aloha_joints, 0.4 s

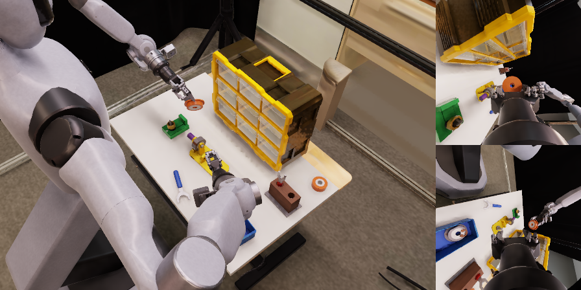R joints -119 -1 48 117 -48 27 6, 335 -176 199, 30 77 -56, 11 56 82, 73. L joints 152 38 -72 -87 -129 18 47, 439 62 209, 10 -95 -28, -23 -30 93, 72. Camera -55 -728 1128, 38 50 -78, 79 -61 0
[2.653, 0.665, -1.262, -1.524, -2.253, 0.317, 0.820, 0.80, -2.069, -0.016, 0.845, 2.042, -0.842, 0.472, 0.108, 0.81]

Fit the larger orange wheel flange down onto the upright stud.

[2.741, 0.715, -1.266, -1.550, -2.377, 0.306, 0.931, 0.35, -2.233, -0.190, 0.819, 2.017, -0.680, 0.300, 0.390, 0.83]
